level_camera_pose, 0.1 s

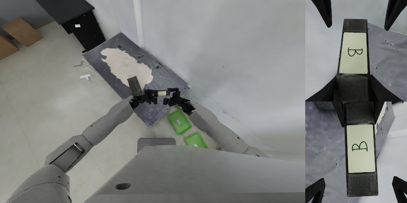R 128 691 334, -48 57 67, 0 -76 65, 89. L 34 698 344, 78 38 50, 5 76 -65, 41. Base. Camera 1636, 1 93 37, 100 -1 0
R532673333452557567500424565089 L508675336578538550505576435041 B500500500

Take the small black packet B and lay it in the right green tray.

R532674334452557567500424565089 L509674336578538549503577436000
